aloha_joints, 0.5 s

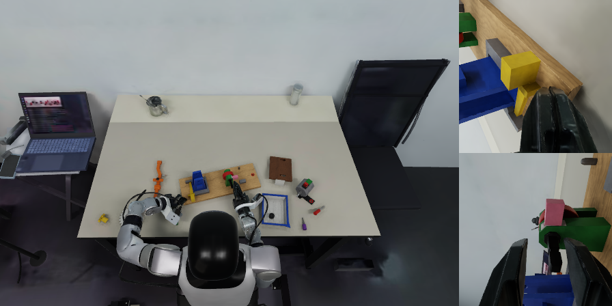R joints -7 0 7 3 90 8 4, 349 -67 75, 96 29 1, 2 -1 -100, 29. L joints -30 54 -22 27 51 -57 -15, 304 143 24, 42 -65 -63, -33 54 -78, 0. Camera -180 -18 1068, 57 -2 -82, 0 -100 2
[-0.516, 0.951, -0.376, 0.464, 0.897, -1.003, -0.254, 0.00, -0.121, 0.002, 0.130, 0.058, 1.575, 0.146, 0.075, 0.36]

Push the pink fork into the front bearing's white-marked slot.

[-0.505, 0.950, -0.389, 0.467, 0.900, -1.000, -0.273, 0.00, -0.118, -0.001, 0.123, 0.064, 1.576, 0.128, 0.067, 0.38]
